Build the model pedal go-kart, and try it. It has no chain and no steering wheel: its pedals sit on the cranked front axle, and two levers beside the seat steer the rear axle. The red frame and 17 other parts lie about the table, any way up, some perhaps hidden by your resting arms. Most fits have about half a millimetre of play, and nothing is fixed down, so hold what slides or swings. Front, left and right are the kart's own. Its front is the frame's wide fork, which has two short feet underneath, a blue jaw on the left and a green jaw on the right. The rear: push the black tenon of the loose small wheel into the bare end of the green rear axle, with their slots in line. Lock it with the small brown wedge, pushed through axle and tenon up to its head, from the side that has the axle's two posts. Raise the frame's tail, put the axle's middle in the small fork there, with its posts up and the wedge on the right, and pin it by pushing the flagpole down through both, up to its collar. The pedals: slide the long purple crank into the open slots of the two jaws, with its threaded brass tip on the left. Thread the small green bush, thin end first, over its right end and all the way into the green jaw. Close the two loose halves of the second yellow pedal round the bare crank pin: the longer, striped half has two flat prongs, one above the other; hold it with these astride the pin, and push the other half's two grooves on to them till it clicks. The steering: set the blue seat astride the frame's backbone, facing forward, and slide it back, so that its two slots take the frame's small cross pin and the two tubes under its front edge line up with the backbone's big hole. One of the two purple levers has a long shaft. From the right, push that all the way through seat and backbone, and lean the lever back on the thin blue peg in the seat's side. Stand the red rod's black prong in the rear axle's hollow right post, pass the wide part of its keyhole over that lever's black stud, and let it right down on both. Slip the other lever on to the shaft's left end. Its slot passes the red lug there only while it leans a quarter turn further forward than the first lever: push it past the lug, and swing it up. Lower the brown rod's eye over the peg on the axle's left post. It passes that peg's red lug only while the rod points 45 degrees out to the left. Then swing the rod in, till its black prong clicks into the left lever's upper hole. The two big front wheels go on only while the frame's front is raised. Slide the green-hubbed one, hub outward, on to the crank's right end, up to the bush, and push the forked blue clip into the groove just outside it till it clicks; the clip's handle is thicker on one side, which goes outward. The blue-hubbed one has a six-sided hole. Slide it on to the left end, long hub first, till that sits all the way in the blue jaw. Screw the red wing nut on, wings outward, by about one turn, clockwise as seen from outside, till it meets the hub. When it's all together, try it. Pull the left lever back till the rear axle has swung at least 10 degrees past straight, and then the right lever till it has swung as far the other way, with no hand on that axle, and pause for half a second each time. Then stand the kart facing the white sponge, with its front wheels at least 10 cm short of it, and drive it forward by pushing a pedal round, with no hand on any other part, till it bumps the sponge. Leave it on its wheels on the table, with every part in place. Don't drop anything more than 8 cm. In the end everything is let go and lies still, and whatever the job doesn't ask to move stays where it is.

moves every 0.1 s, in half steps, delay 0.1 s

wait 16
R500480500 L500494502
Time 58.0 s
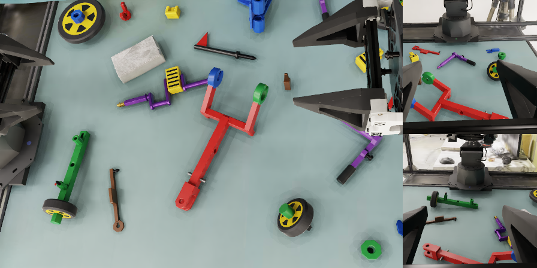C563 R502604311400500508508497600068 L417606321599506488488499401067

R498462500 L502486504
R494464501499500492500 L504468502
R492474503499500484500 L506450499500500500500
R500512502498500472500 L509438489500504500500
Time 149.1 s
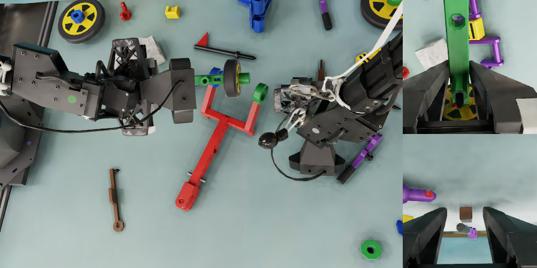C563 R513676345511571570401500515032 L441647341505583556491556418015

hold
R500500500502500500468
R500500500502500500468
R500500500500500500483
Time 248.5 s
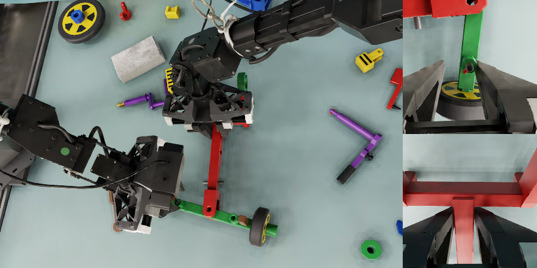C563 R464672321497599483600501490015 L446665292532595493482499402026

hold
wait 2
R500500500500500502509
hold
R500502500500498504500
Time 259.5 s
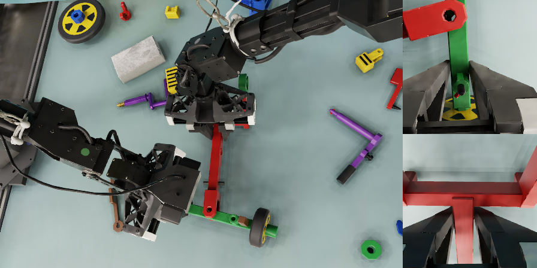C563 R464672321494598483599504490015 L448669288527595487468496405016

L498500500
hold
L498498500
L500496500
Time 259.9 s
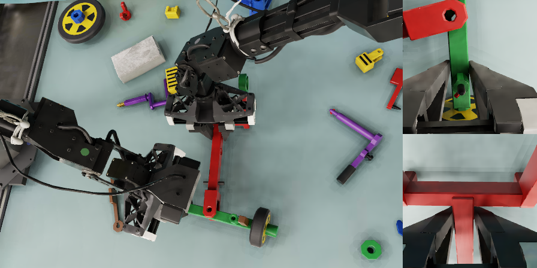C563 R464672321494598483599505490015 L448669288527595487468496405016

L502496502
L504496504
L506496505
L508496505
L508496505
L513496507
L511498507
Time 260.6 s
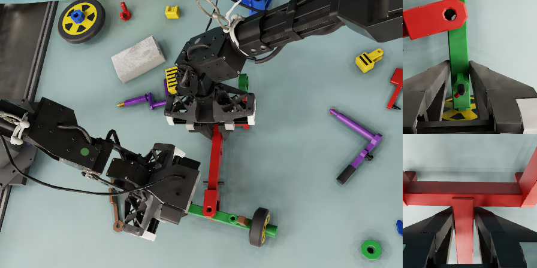C563 R464672321494598483599505490015 L448669288527595487468496405016

L511498509
L511498507
L511498507
L511498507
L511498507
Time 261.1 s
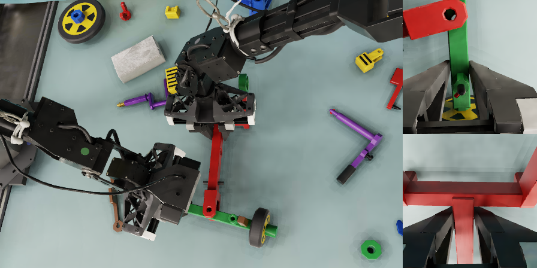C563 R464672321494598483599505490015 L448669288527595487467496406016

L511498507
L509498507
L507500507
L506500505
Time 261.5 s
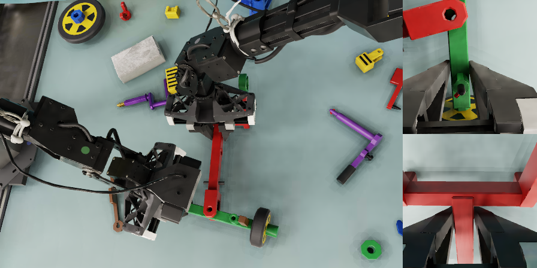C563 R464672321494598483599504490015 L449668288527595486468496406016

L506500505
L506500505
L506500505
L506502505
L505500508
L504500506
L502500504
L502502504
L503500506
L503500506
L502500504
L502500504
L503502506
L502500504
L502500504
R500500498500500500490 L502500504
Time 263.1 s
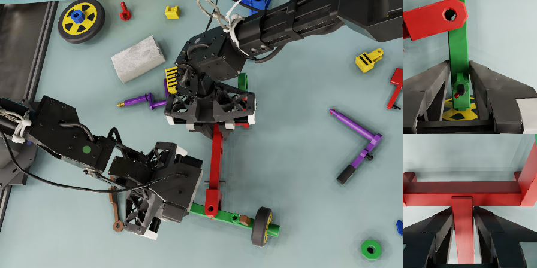C563 R464672321494598483599504490015 L449668288527595486468496405016

L502500504
L502500504
L502500504
L502500504
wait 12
L502498504
L502498504
L502498504
L502496504
L504500506
L504504506
L504504506
